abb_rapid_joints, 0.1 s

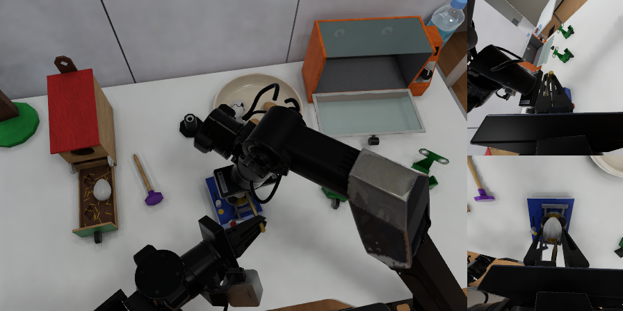R joints 47 135 -131 72 -1 38, 313 -2 72, 16 14 -98, 16 -98 -12, 33. L joints -56 96 -22 -66 -6 52, 212 -13 157, 46 -88 -15, -62 -19 -76, 7. Camera 82 49 673, 44 -8 -89, -18 -98 0
T_ROB_R: MoveAbsJ [47.2,135.0,-131.3,72.4,-1.4,37.9], vmax, fine, tool0;
T_ROB_R: g_MoveTo 33.4;
T_ROB_L: MoveAbsJ [-56.4,95.6,-22.4,-65.9,-5.9,52.1], vmax, fine, tool0;
T_ROB_L: g_MoveTo 6.7;

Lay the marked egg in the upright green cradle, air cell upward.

T_ROB_R: g_MoveTo 26.2;
T_ROB_L: MoveAbsJ [-58.7,85.7,-17.3,-61.5,-4.4,51.6], vmax, fine, tool0;
T_ROB_L: g_MoveTo 0.0;
